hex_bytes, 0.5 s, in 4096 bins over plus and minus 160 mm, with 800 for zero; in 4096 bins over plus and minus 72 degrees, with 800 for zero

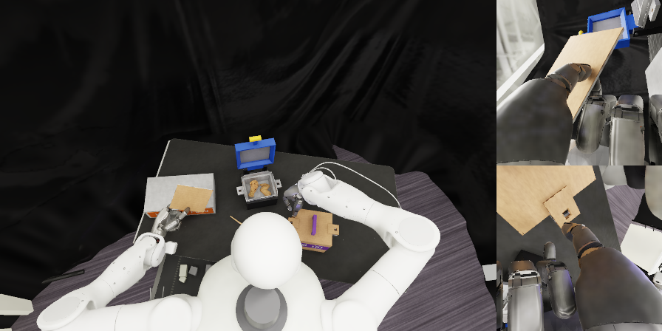R 180 1071 374, 2 89 -46, 22 -45 -87, 25, tips -41 -82 202, -39 -116 200, -23 -72 106, -6 -78 95, 15 -80 89. L -240 1027 378, 90 -1 43, -37 49 79, 1, tips -38 93 192, -38 104 193, -18 76 104, 0 81 93, 21 83 87. Camera 1243, 0 88 48, 100 0 0

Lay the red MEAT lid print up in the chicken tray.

73496D6F96144D28D1B8B8008008008008008008008008008008008008008008007875B5BF28C1915B98FFF800800800800800800800800800800800800800800800
